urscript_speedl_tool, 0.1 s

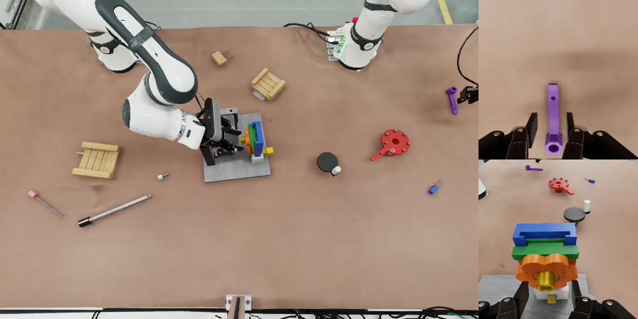R -17 757 342, 77 64 8, 10 0 -99, 54. L 869 868 558, 1 99 17, -100 0 7, 38. Camera 932, -2 94 34, 100 2 0

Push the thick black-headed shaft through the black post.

speedl(in_tool([0.058, 0.034, -0.223, 0.05, -0.16, -0.06]), a=5) # right
rq_move(117) # right
speedl(in_tool([0.000, 0.000, 0.000, 0.00, 0.00, 0.00]), a=5) # left
rq_move(145) # left
